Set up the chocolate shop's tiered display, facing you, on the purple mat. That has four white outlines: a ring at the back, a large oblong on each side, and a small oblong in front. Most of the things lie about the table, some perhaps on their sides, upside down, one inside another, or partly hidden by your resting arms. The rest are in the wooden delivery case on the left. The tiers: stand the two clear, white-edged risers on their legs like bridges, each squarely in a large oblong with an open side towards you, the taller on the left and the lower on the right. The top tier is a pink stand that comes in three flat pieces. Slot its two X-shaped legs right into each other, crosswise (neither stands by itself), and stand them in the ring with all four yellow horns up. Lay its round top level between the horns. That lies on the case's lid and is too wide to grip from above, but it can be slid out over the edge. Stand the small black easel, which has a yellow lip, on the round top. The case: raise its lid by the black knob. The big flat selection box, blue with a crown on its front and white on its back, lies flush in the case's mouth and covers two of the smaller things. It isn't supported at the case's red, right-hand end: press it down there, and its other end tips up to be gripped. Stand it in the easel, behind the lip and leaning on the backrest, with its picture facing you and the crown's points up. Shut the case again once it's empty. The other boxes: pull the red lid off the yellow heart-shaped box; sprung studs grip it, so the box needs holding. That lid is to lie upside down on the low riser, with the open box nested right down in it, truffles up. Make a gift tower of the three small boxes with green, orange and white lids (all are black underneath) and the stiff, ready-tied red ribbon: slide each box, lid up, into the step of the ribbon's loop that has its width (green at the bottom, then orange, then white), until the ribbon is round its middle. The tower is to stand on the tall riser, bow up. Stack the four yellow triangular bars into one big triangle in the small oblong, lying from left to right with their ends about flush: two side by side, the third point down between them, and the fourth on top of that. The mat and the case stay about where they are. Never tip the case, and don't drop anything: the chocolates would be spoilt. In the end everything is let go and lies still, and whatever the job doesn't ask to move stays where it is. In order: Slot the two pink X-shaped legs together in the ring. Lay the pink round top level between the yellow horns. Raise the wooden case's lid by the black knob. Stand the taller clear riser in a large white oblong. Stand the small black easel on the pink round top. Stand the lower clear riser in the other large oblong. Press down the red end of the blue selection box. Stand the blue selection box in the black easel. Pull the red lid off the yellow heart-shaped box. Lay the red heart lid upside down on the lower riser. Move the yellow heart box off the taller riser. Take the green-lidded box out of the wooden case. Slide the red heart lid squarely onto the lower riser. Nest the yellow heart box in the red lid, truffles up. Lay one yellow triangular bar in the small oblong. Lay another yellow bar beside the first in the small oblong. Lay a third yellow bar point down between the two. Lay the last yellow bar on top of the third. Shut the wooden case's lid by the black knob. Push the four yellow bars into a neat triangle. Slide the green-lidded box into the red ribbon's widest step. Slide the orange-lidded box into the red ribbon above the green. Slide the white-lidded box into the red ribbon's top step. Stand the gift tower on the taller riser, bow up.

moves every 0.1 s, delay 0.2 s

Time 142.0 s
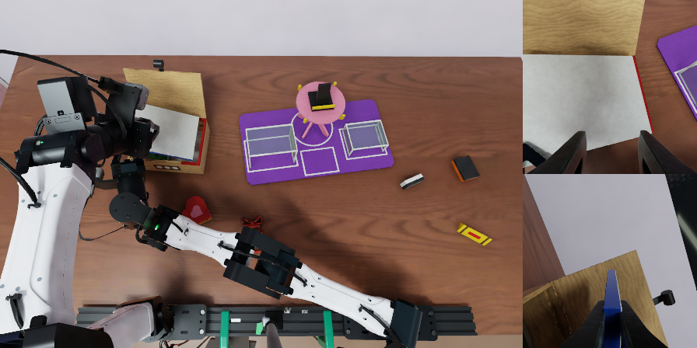C569 R422661332474489596533406498009 L444640328524576561596492473032

R513482499497499504492 L486451495509505494500
R526474497494499507492 L487454496510505494500
R537462496492498511492 L488456496510505494500
R529446498496498515492 L493467498508505495500
